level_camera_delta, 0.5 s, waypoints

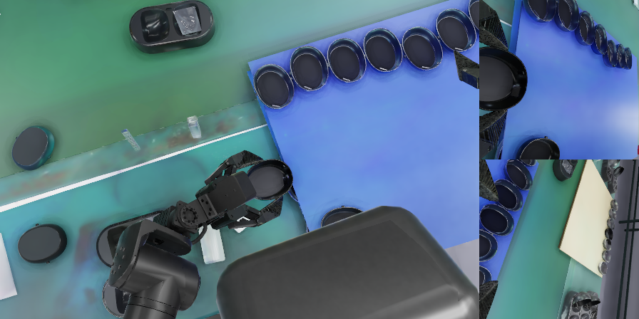R 390 940 368, -52 58 63, 77 1 64, 95. L 63 1085 134, 67 63 38, 47 4 -88, 75. Camera 1168, 0 99 15, 100 0 0

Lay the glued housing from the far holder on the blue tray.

L573506529507498481459
